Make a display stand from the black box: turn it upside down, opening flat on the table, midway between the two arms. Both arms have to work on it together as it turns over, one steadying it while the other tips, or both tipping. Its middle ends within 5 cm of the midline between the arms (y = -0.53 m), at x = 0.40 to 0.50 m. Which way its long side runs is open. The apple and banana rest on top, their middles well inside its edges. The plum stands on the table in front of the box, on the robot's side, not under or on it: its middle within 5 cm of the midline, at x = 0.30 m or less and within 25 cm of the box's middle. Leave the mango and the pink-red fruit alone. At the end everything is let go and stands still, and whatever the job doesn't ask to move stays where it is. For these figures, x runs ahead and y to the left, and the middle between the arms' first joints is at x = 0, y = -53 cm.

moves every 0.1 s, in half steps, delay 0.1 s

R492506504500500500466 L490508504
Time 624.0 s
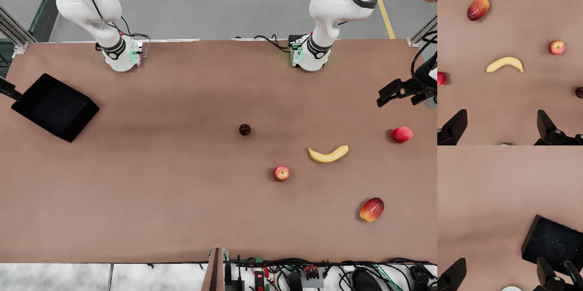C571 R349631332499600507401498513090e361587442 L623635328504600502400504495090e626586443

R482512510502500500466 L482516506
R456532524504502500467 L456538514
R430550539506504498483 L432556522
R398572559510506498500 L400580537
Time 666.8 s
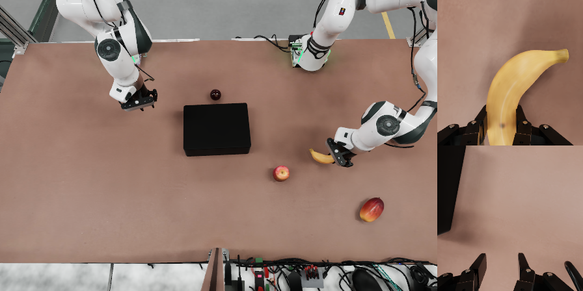C571 R418717372500600500405500470045e375585462 L633745320499600498467502594036e684628419

L460334534506492498490
L424348545506482498490e432390542
L378402555506466498490e414400517
L350446559506452496490
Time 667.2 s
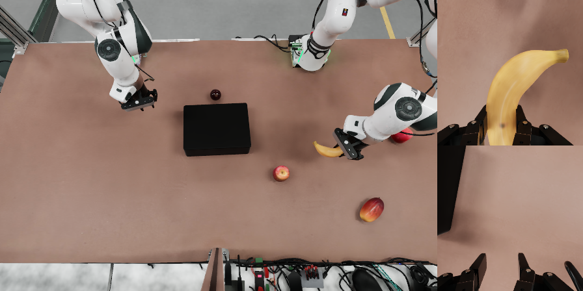C571 R418717372500600500405500470045e375585462 L625721322498600497460502592036e680617425

L334480559506438496490
L324496551504428498490
L322498543504420498490
L328498537502416498490
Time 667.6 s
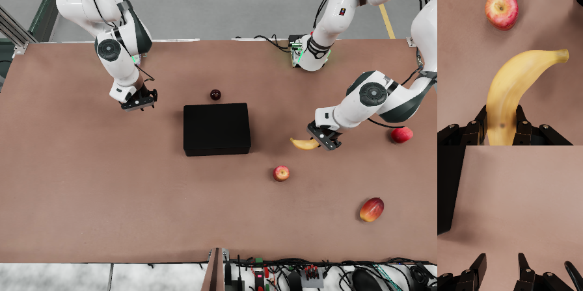C571 R418717372500600500405500470045e375585462 L598716331499600499434500575036e668608422

L332496531500414498490e358446475
L332494525500412498490e354452479
L334488521498414498490
L332482515498416498490
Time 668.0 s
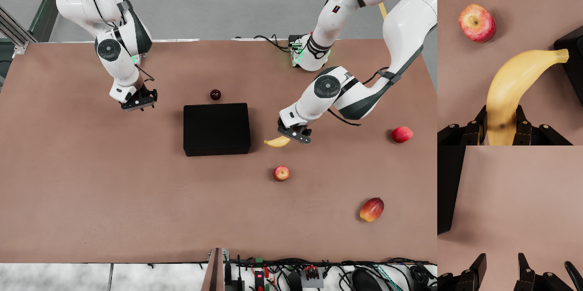C571 R418717372500600500405500470045e375585462 L570718340500600501408499540036e651603416

L326480513498424498490
L322482515498430500490
L320486517500442502490
L320488523502452502490
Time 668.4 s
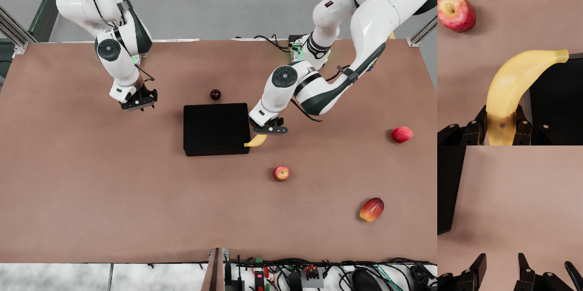C571 R418717372501600500405500470045e375585462 L543717345501600498400501502036e632602412

L318492527506468502490e382542461
L314498529510482504490e382558455
L312512531512490504490
L312526531514494504490
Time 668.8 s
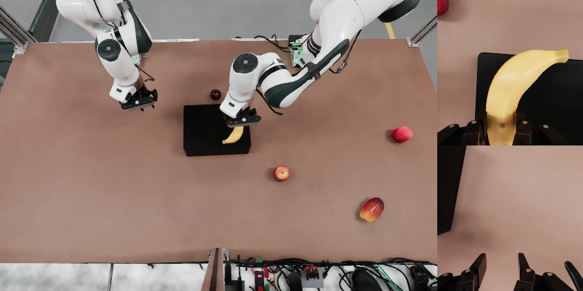C571 R418717372501600500405501470045e375585462 L516714350502600494401501487036e615605409

L338552525514496504490
L366572515512496502490
L412584501510498500490
L446584490510498500490
